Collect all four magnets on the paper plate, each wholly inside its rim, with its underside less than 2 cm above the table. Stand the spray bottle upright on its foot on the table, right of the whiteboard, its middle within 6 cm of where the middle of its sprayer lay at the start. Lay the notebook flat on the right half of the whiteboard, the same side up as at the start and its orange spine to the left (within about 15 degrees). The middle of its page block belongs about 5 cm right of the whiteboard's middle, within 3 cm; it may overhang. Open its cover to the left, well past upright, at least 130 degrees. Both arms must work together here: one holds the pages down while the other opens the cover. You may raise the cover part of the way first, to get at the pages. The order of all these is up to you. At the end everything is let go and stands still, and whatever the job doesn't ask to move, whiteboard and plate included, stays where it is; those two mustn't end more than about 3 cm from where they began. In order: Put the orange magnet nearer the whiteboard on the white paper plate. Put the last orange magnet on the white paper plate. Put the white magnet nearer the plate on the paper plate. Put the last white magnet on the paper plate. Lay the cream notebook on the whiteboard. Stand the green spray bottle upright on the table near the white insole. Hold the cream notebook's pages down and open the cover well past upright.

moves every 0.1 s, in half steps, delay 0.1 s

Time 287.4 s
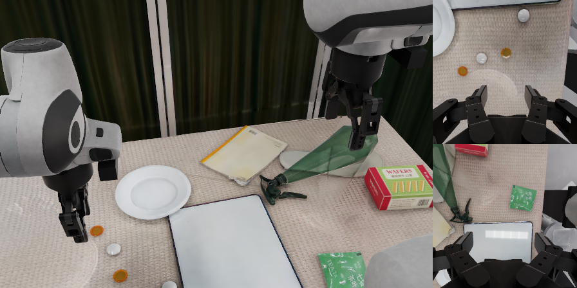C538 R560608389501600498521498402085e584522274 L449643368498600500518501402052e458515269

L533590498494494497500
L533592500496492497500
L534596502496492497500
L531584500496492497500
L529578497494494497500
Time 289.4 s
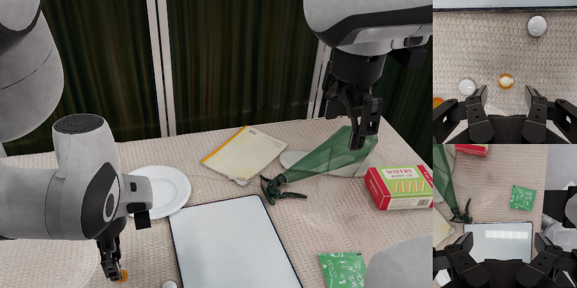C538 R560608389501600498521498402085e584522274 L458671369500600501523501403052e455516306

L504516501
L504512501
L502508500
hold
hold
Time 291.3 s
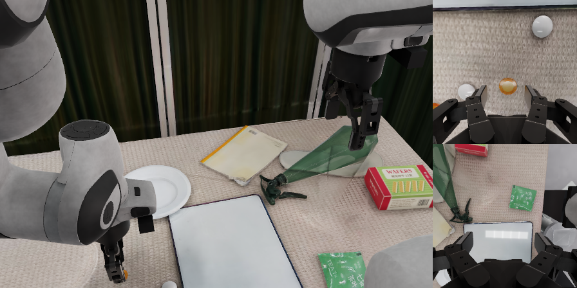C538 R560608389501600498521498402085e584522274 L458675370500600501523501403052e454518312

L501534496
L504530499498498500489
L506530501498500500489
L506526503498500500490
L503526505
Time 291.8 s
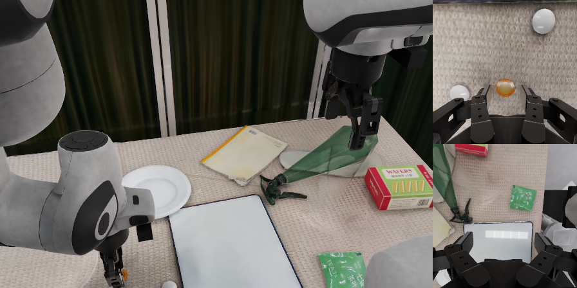C538 R560608389501600498521498402085e584522274 L458679368500600501523501403041e453519317

L503526505
L503522507
L503520505
L503516505
L503516505
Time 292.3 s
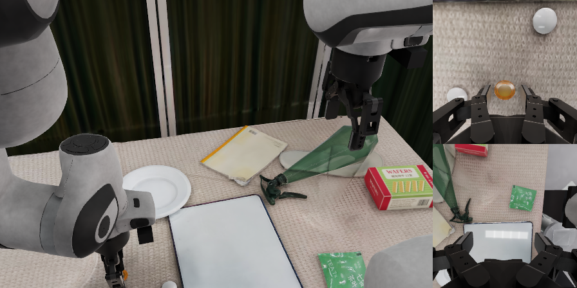C538 R560608389501600498521498402085e584522274 L458681368500600500523500403041e453520319

L501514504
L501514504
L501514504
L504510503
L504510503
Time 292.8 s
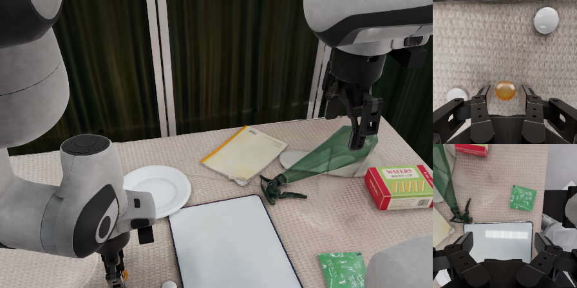C538 R560608389501600498521498402085e584522274 L458681369500600500523500403041e453521319

L502510502
L502510502
L504510503
L502510502
L502510502
L502510502
L502510502
L502510502
L502504502500498500460
L502498502500498500460
L502498502500498500460
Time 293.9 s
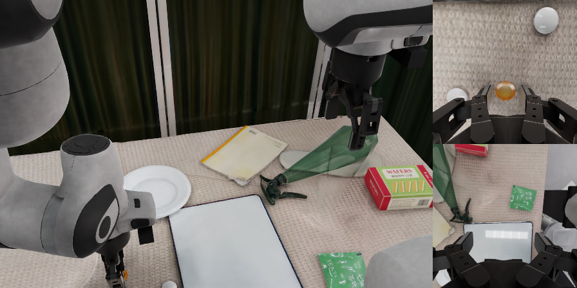C538 R560608389501600498521498402085e584522274 L458681369500600500523500403040e453520319

L500500500500500500473
L500500500500500500473
L500500500500500500473
hold
L500470512
L501438525
L501426549
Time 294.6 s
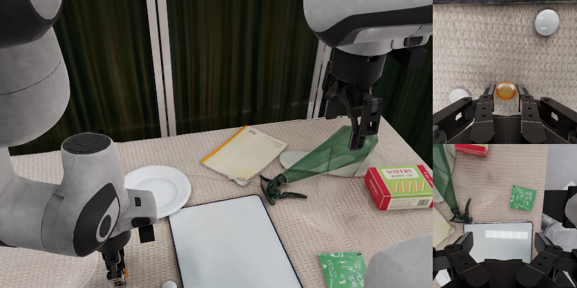C538 R560608389501600498521498402085e584522274 L458681369500600501523501403027e453520319

L497420567
L491432555
L493454560
L496474564
L501486571
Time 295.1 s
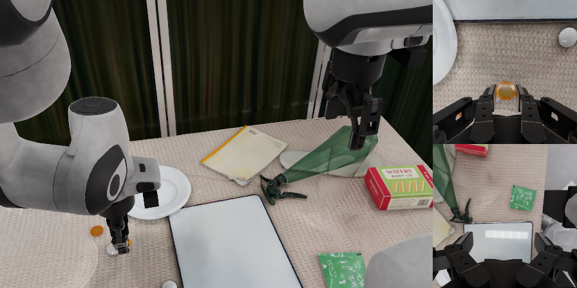C538 R560608389501600498521498402085e584522274 L459671383499600503524503403027e454518314

L502496584494502497490
L503504590493502497490
L502508594493502497490
L501508567494502497490
L499508569494502499490
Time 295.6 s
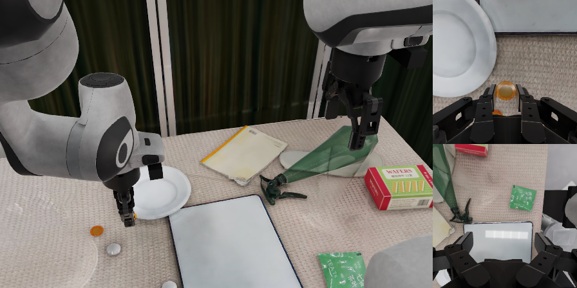C538 R560608389501600498521498402085e584522274 L460669397499600503524503403027e453521320

L499504571494502499490
L498498585494504499490
L499496567496504499490
L501498571496504501490
L502500574496504501490
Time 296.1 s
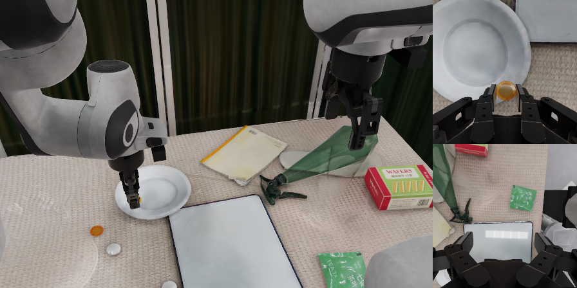C538 R560608389501600498521498402085e584522274 L460671412500600502525502403027e452527330

L503500578496504501490
L504518566
L505538550
L503544527
L504542513
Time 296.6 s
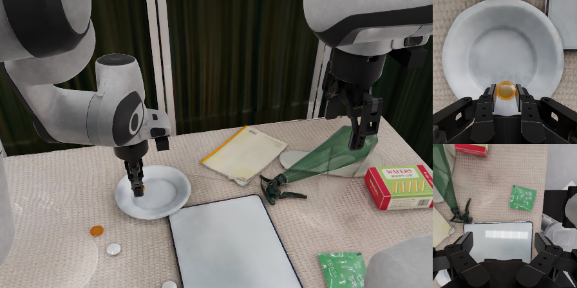C538 R560608389501600498521498402085e584522274 L460675424500600501524501403027e451533338

L504522509
L504502509
L500500500
hold
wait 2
L500500500500500500514
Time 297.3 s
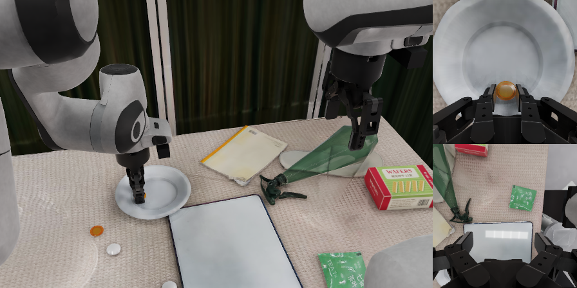C538 R560608389501600498521498402085e584522274 L460680424500600500524500403027e451536342

L500500500500500500513
L500500500500500500513
L500500500500500500507
hold
hold
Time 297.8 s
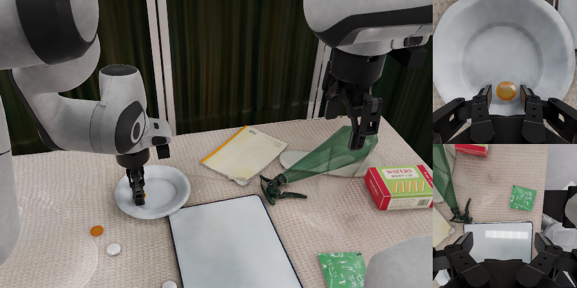C538 R560608389501600498521498402085e584522274 L460681424500600500524500403040e451536342

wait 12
L494468491500500500512
L489440486500500500512
L471436462500500500511
L454440440
L452452432
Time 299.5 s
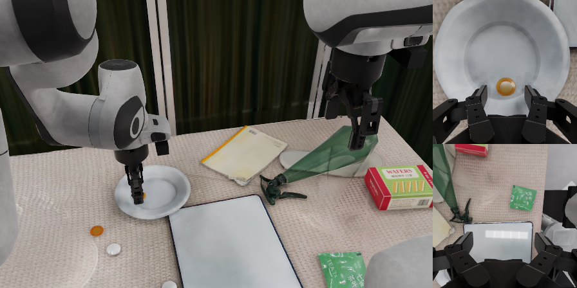C538 R560608389501600498521498402085e584522274 L459677423499600499524500403052e451534340

L446470418
L445480416
L448486419505502495500
L461488438505502495500
L465486447507502495500
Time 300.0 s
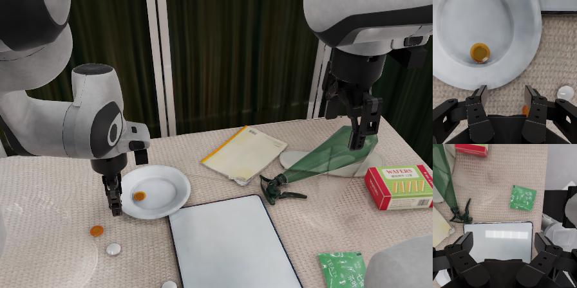C538 R560608389501600498521498402085e584522274 L449675410498600497525498403052e448528332

L472484456507502495500
L475484461507502495500
L478484465507502495500
L481484470507502495500
L485484475507502495500
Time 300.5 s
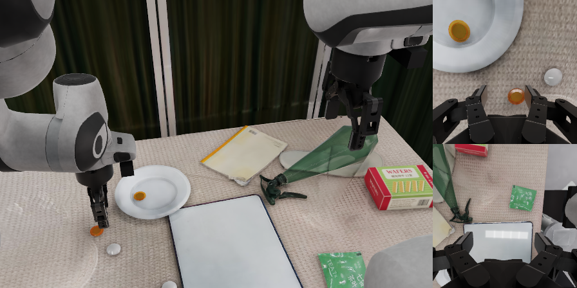C538 R560608389501600498521498402085e584522274 L444675403498600497524497403052e447526329

L486484477507500495500
L486484479507500495500
L486484479507500495500
L485484481507500495500
L490484486507500495500
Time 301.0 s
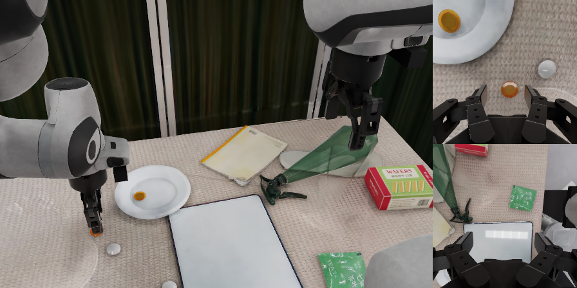C538 R560608389501600498521498402085e584522274 L441675399498600497524497403052e446525327

L494484491507500495500
L497484493507500495500
L497484495507500495500
L497484495507502495500
L497484495507502495500
L497486493507500497500
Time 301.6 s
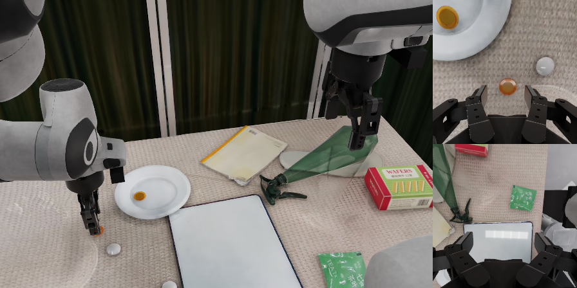C538 R560608389501600498521498402085e584522274 L440675398499600498524498403052e446524326

L499490494
L503494496
L506498499
L506502503
L503504505
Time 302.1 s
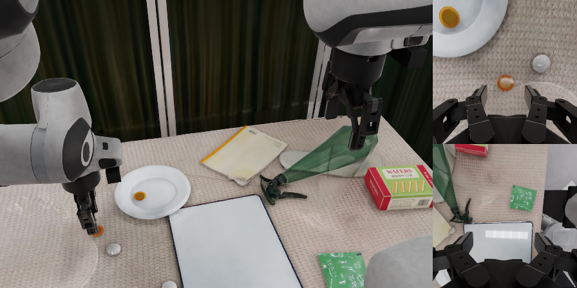C538 R560608389501600498521498402085e584522274 L440673397500600500524500403052e446523323

L499504504
L499504504
L499504504
L499504504
L499504504
L499504504
L499504504
L499518504
L499530504
L497538504
L497538504
L495534503498500502489
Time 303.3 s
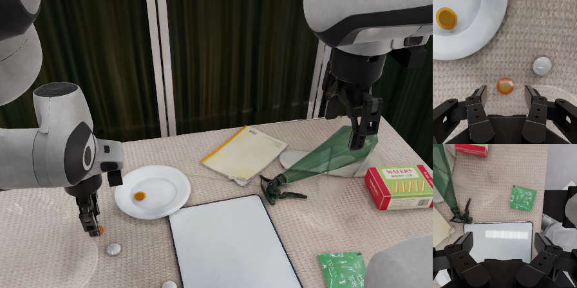C538 R560608389501600498521498402085e584522274 L441675397501600501524501403052e446524325

L495530507498500502489
L494526509500502502490
L496520509
L497520507
L497520507
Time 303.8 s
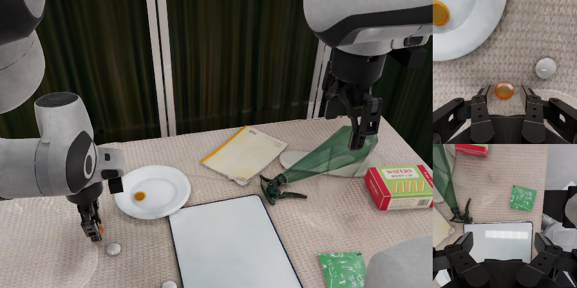C538 R560608389501600498521498402085e584522274 L441680397502600500524500403041e445526329

L495516507
L495512507
L497508507
L497508507
L497508507
L497508507
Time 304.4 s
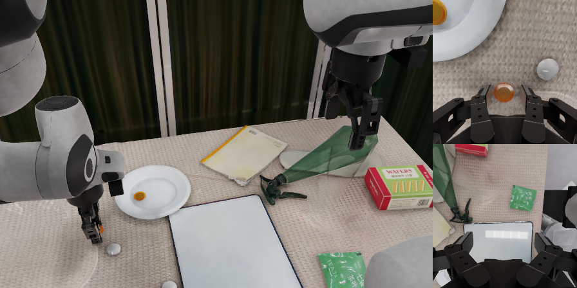C538 R560608389501600498521498402085e584522274 L441681397502600500524500403041e444527330

L497508507
L497508506
L497508506
L497508504
L497508504
L497508506
L497508504
L497508504
L497508506
L497508504
L497504504500498502460
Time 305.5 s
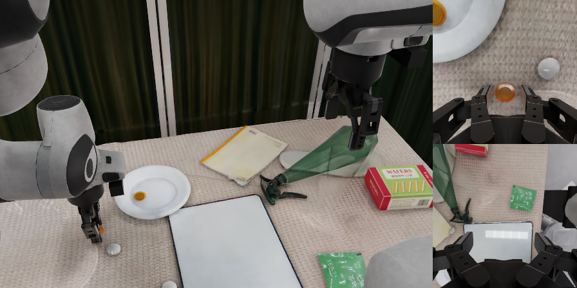C538 R560608389501600498521498402085e584522274 L440681397501600500523500403041e445527330

L497500504500498502460
L497498504500498502460
L500500500500500500474
L500500500500500500473
L500500498500500500473
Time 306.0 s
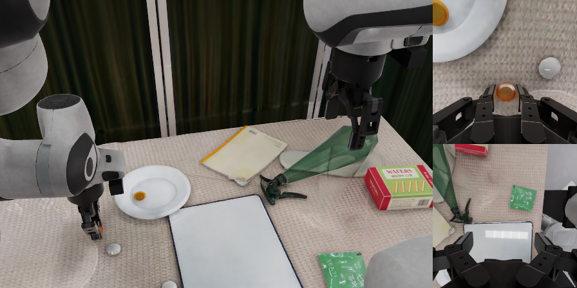C538 R560608389501600498521498402085e584522274 L440681398500600501523501403027e445527330

hold
L509470508
L517440518
L534426537
L547420550
L545432539
L553452543
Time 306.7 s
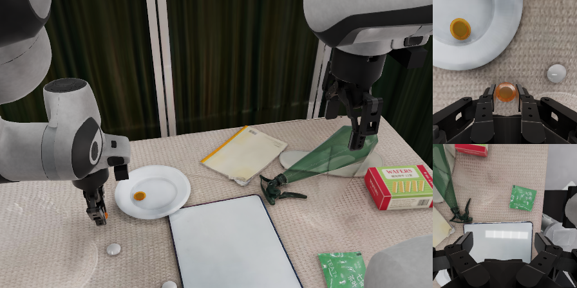C538 R560608389501600498521498402085e584522274 L443674404500600502521502402027e447526329

L556472545496494499490
L559484552494494499490
L564492561494494499490
L566500570494496499490
L565504574494496499490
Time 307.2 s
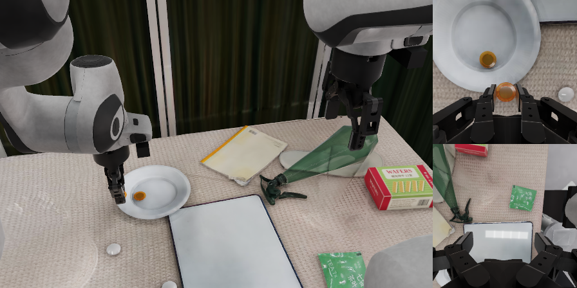C538 R560608389501600498521498402085e584522274 L453669415500600503521503402027e450527330

L565508576494496499490
L563510577494496499490
L556508570496496501490
L541524553496496501490
L528540534
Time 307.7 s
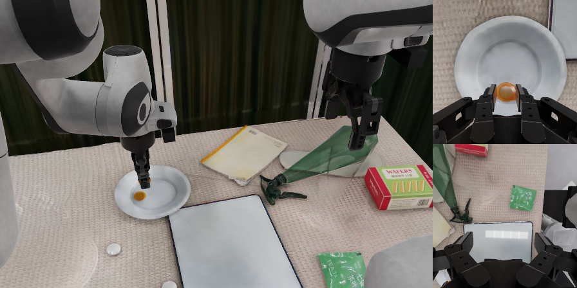C538 R560608389501600498521498402085e584522274 L464671428501600502522502402027e453533339

L513544517496496501490
L503540507
L499522506
L498502508
L500500500500500500490
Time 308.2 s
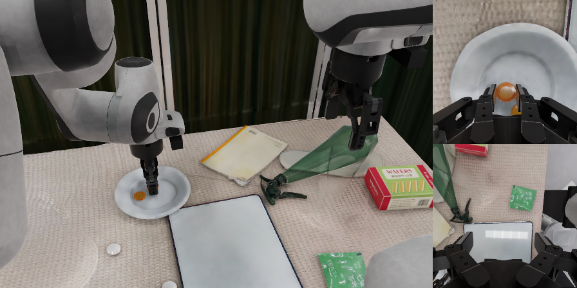C538 R560608389501600498521498402085e584522274 L467680431501600500522499403027e454539346

hold
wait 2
L500500500500500500514
L500500500500500500513
L500500500500500500513
L500500500500500500507
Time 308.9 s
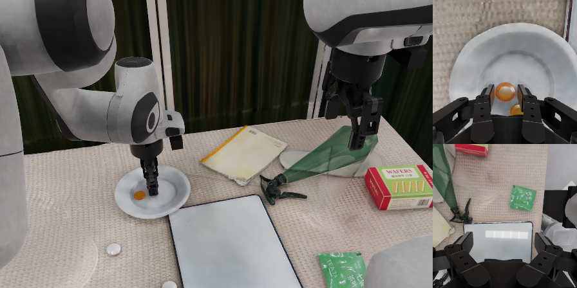C538 R560608389501600498521498402085e584522274 L467680431501600500522499403037e454540346

hold
hold
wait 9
L498468489500500500512
L494438478500500500512
L483438450500500500511
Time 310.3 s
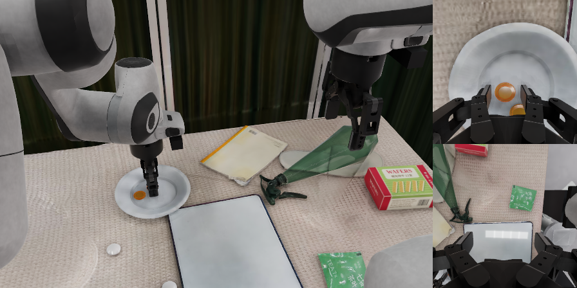C538 R560608389501600498521498402085e584522274 L467680431501600500522500403047e454539345

L475442416
L469458394
L468472380
L469482378
L469488376
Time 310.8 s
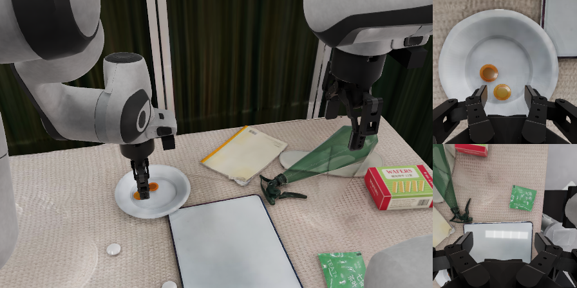C538 R560608389501600498521498402085e584522274 L463674422500600500523500403052e453532338

L478488400
L478486400500498498500
L478486400
L475486395
L479486408
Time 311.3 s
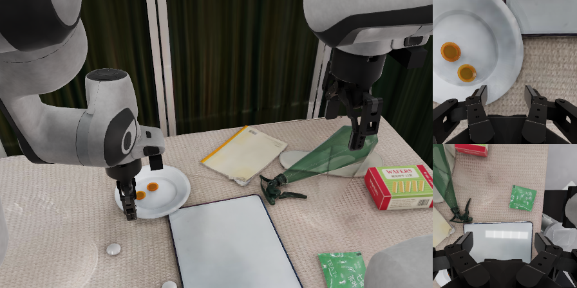C538 R560608389501600498521498402085e584522274 L458674408500600499523500403052e452527331

L478486412
L480486423
L483486430
L486488436
L489488443
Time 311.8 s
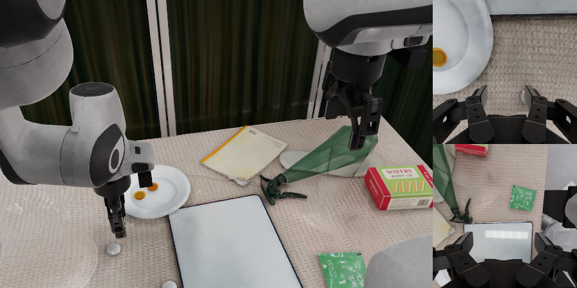C538 R560608389501600498521498402085e584522274 L455675396499600499522500403052e451523325

L491488449
L493488454
L492488458
L492488458
L492490458
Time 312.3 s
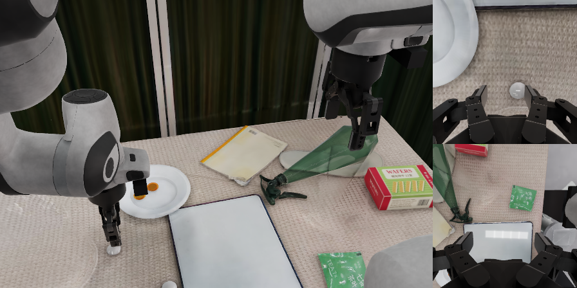C538 R560608389501600498521498402085e584522274 L453675390499600499522500403052e451522322

L493490462
L494490468
L495488473
L497488475
L496488477
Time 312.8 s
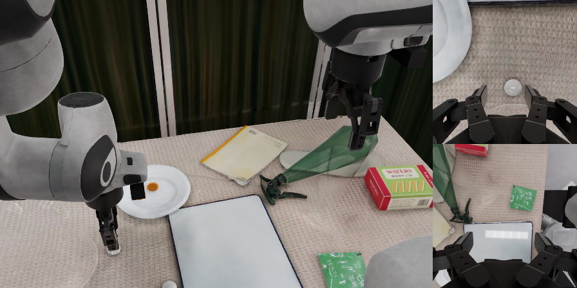C538 R560608389501600498521498402085e584522274 L452675388500600499522500403052e451521320

L498490477
L498490479
L499492485
L502494492
hold
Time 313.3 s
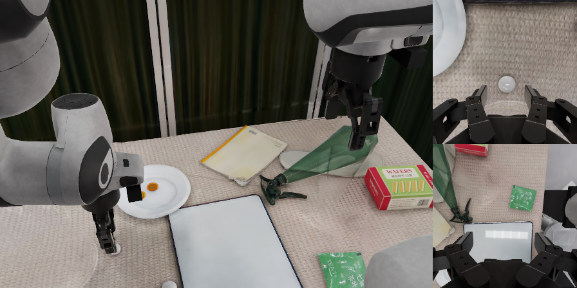C538 R560608389501600498521498402085e584522274 L452673385501600500523500403052e451520318

hold
L501504504
L499506504
L499506504
L499506504
L499506504
L499506504
L499506504
L501506504
L501520504
L501530504
L499538504
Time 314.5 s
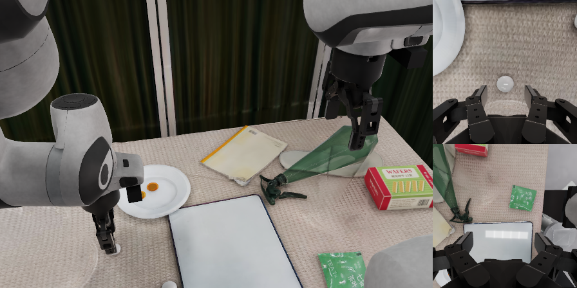C538 R560608389501600498521498402085e584522274 L452673385501600500523500403052e451520317

L499534504
L497530506500500502489
L497526507499500504489
L498522508499500504490
L500518508
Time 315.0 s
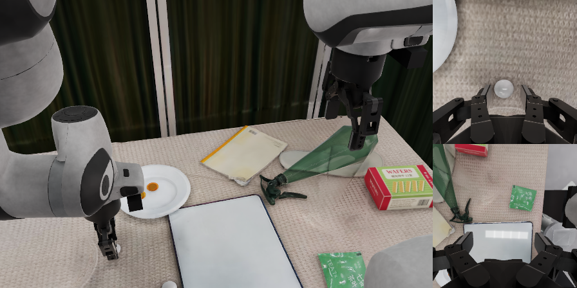C538 R560608389501600498521498402085e584522274 L452679384502600500524499403041e450522323

L502516509
L500518508
L500512508
L501508506
L501508504
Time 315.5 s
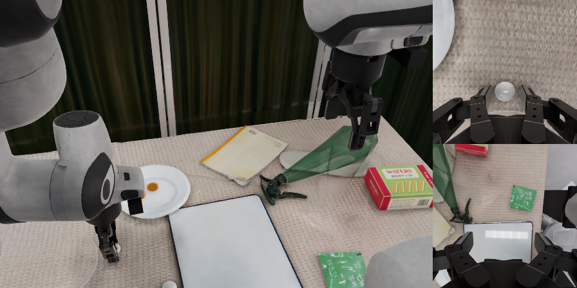C538 R560608389501600498521498402085e584522274 L452681385502600500524499403041e450524326

L501506504
L501506504
L501506504
L501506504
L501506504
L501506504
L501506504
L501506504
L501506504
L501506504
L501504504501502504460
L501502504501502504460
L501500504501500504460
L500500500500500500473
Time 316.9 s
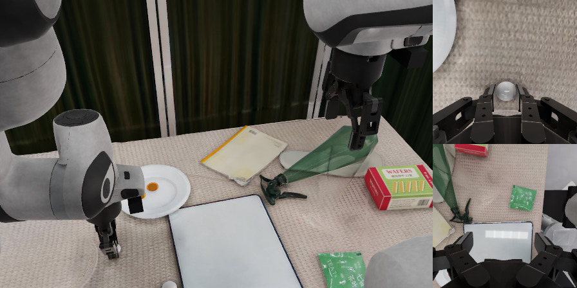C538 R560608389501600498521498402085e584522274 L452681385502600500524500403027e450523325

L500500500500500500473
L500500500500500500473
hold
L506470511
L510440522
L522428545
L531420561
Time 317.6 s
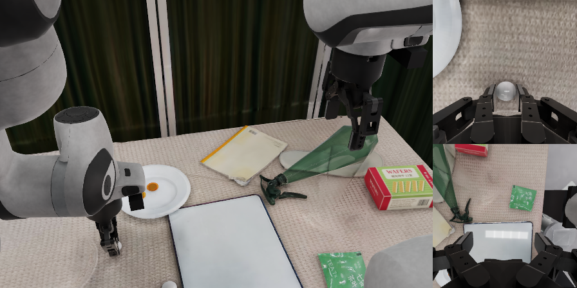C538 R560608389501600498521498402085e584522274 L453679387502600500524500403027e450523324

L525434548
L531456553
L536476558
L541486561
L547496574495496503490
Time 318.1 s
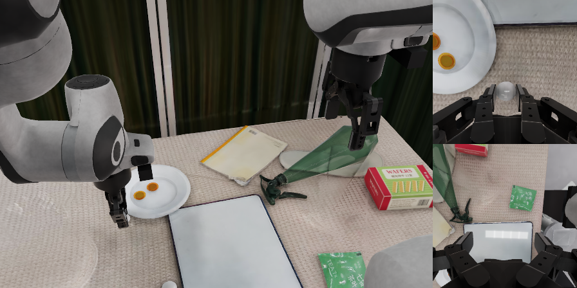C538 R560608389501600498521498402085e584522274 L456670397502600502522502403027e452521321

L549504583495498503490
L549508585495498505490
L544514588495498505490
L540516591495498507490
L528516577494498509490
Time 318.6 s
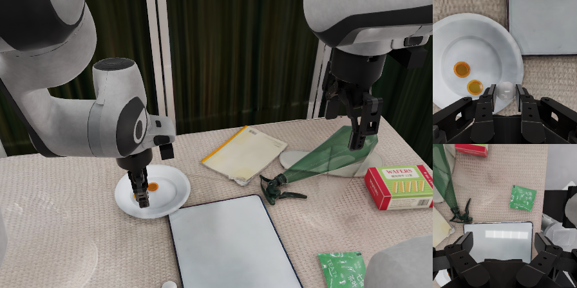C538 R560608389501600498521498402085e584522274 L467670412504600502523501403027e454526330

L516530556496498509490
L505546538496500509490
L496548520496500509490
L493544513498500510490
L493524513500498508490
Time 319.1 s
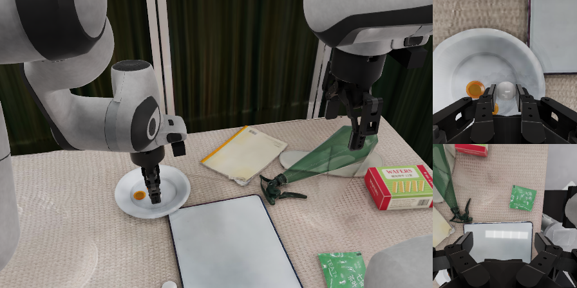C538 R560608389501600498521498402085e584522274 L470677420504600499523498403027e455533339

L495508513502498509490
L495496513502498509514
L495494513502500509513
L496494511502500509513
L496494511502500509507
